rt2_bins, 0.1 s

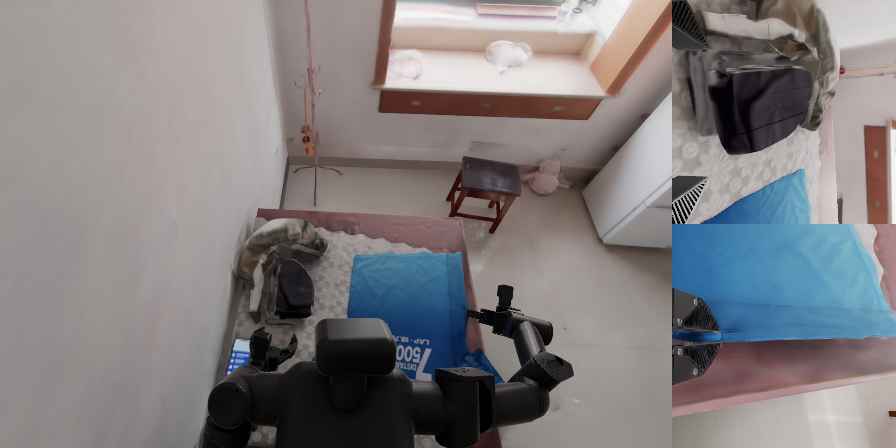R 437 -502 57, 44 26 -86, -6 -95 -32, 9. L 276 223 206, 82 -14 -56, -16 -99 1, 103. Camera -114 24 1466, 56 2 -83, 6 -100 1

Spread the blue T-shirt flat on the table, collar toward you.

0 129 138 124 123 128 128 255 128 128 128 128 128 128 0
